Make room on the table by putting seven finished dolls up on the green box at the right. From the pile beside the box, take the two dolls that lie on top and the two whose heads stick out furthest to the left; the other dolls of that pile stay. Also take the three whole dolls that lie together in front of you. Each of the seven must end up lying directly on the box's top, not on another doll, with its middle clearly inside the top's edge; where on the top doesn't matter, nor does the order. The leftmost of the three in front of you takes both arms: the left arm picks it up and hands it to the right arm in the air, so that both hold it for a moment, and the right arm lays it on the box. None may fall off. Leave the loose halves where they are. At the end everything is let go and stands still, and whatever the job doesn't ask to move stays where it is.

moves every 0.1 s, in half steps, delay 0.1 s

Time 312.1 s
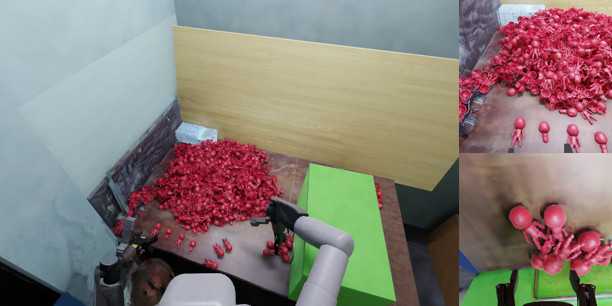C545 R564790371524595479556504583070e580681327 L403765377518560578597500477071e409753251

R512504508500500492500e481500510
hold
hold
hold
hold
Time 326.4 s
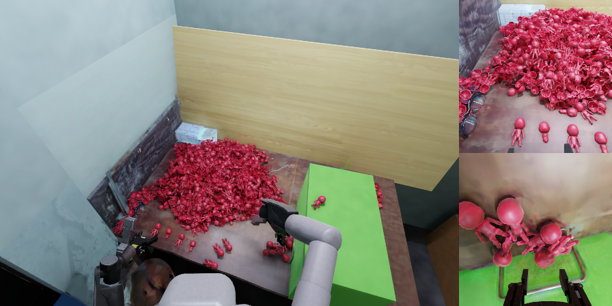C545 R572790381545589493548482586042e572681331 L403765377518560578597500477071e409753251

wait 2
R500506502
R505512503
R507516503
R508514500498500502500
R506512501
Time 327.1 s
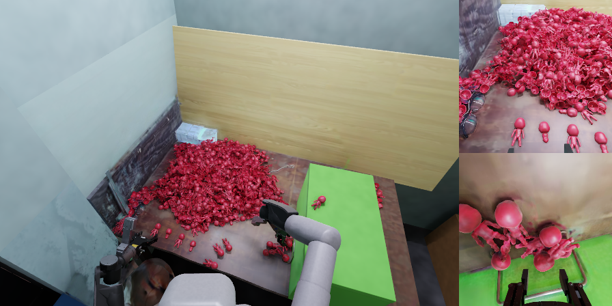C545 R572792381545589493548483586042e572683332 L403765377518560578597500477071e409753251

R508510500
R508510498e509516496
R508510498e509516496
R506510497
R508508498
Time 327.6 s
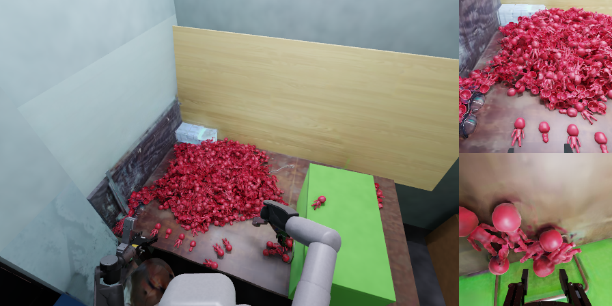C545 R573794381544589493547483586042e573685331 L403765377518560578597500477071e409753251

R506506499
R506506499
R506506501
R506506501
R506506501
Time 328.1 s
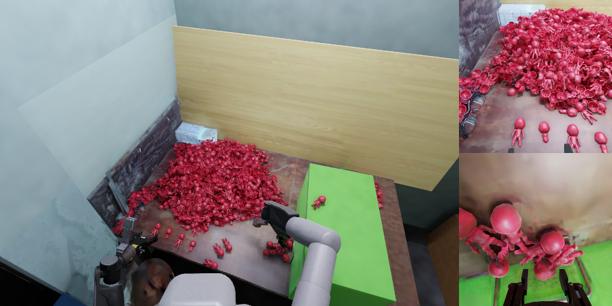C545 R574796381544589492548484586042e573686331 L403765377518560578597500477071e409753251

R506506501
R506504501
R506504501
R508506500
R508506500e509512496
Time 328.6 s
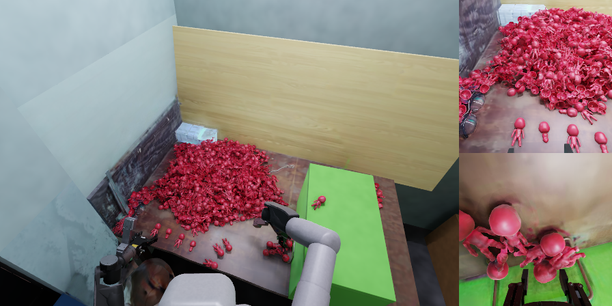C545 R574797381544589492548484586042e573687331 L403765377518560578597500477071e409753251

R506506501
R504506497
R504502497
hold
hold
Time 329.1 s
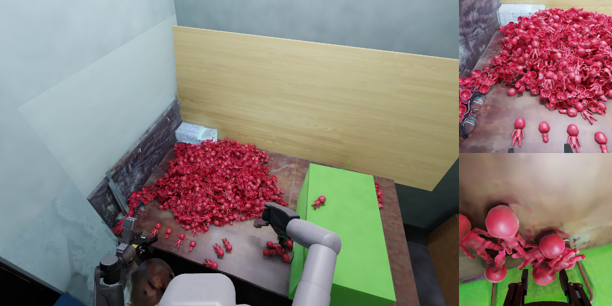C545 R575798381544589493548483586042e574688331 L403765377518560578597500477071e409753251

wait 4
R502500500500500500460
R500500500500500500460
R500500500500500500470
R500500500500500500475
R500500500500500500476
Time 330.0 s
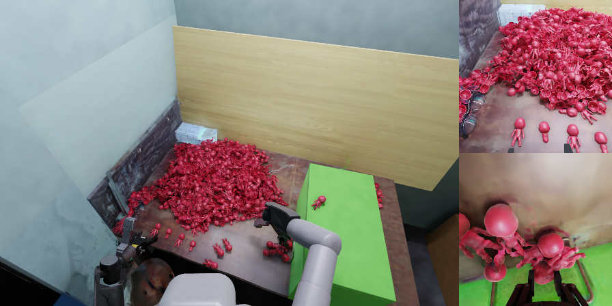C545 R575798381544589493548483586024e574688331 L403765377518560578597500477071e409753251

R500500500500500500479
R502502498500500500487
R502504498
hold
hold
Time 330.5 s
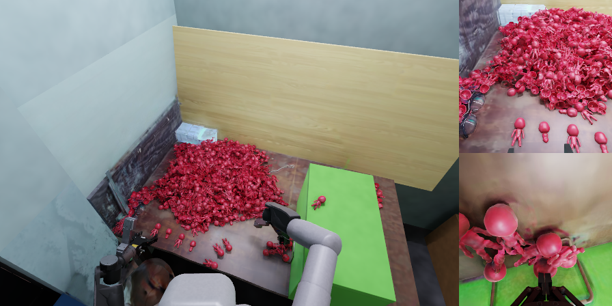C545 R575798381544589493548483586000e574688331 L403765377518560578597500477071e409753251

R490482502
R482462503
R480442512502494500500
R481432518502488500500
R489412527502474500500
R495398536502464500500
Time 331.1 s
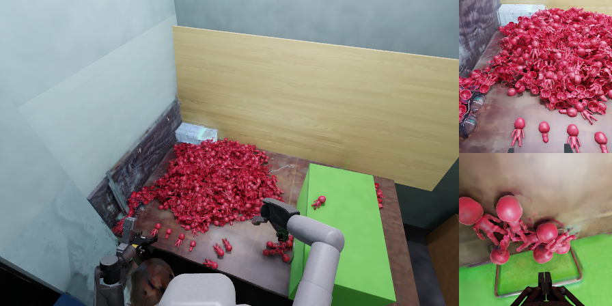C545 R572787382544589495543484589000e575680330 L403765377518560578597500477071e409753251

R502388540504462499500
R506386540504462499500e523432469
R506386540502462500500e528442464
R499390537502464502500
R499388539504462499500
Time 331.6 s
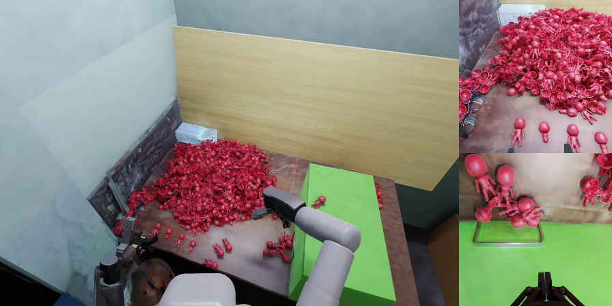C545 R572762391543589510509484598000e578663324 L403765377518560578597500477071e409753251

R503386536504462499500
R505386536504464499500e533470459
R505386538504464499500e536482463
R501390536503464504500
R506384540502464502500
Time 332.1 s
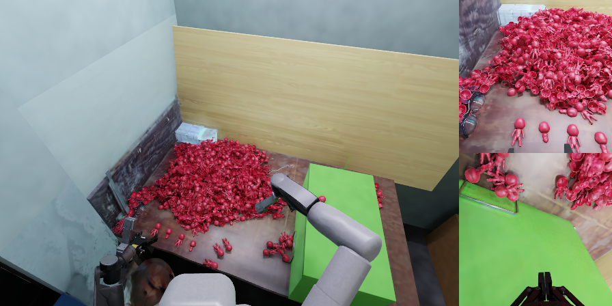C545 R572736399538589525475484595000e584654315 L403765377518560578597500477071e409753251

R516384540504464501500
R524386538504464501500
R537402532504466501500
R544414530504466501500
R547436522504470501500
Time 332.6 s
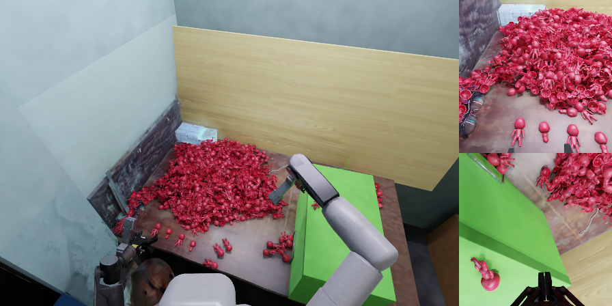C545 R577712407526590536444484581000e587649309 L403765377518560578597500477071e409753251

R544450518504476501500
R526472509502488500500
R511486506e508508498
R500494502e506508501
hold
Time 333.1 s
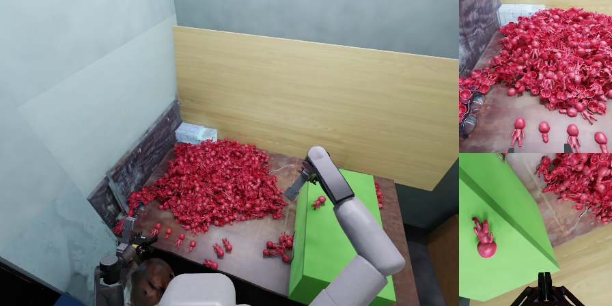C545 R584704410521589541433483572000e590650307 L403765377518560578597500477071e409753251

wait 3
R498502500500500502500e500502500
R489512504501504506500e499504504
R476528511502508510500e496506511
R464546513501512514500e491510518
R456560515499518518500e488512523
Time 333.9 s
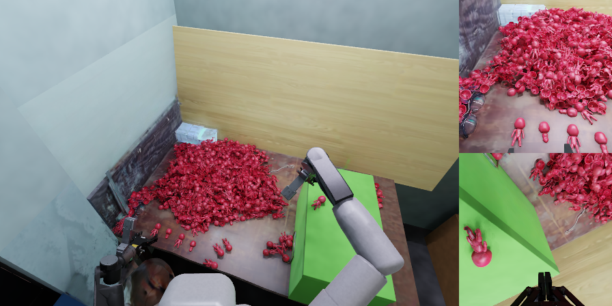C545 R583706411519589541436479574000e590651307 L403765377518560578597500477071e409753251

R452574517498522521500e485516527
R450586518498526521500e482520532
R454596515498530519500e482524534
R457604508497534517500e480528534
R462614501495538515500e479532537
